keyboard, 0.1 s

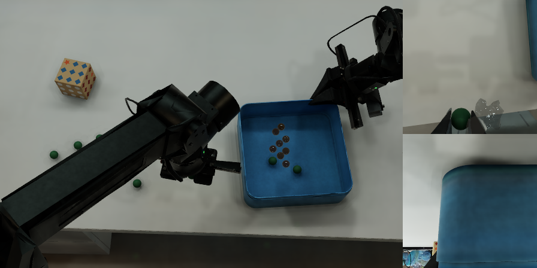R 199 817 429, -66 75 -4, 6 -1 -100, 3. L -34 780 269, 3 100 5, 98 -2 -19, 15. Camera 872, -2 91 40, 100 2 0

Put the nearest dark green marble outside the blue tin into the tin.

R> x3 L> d13 w3 i1 x15
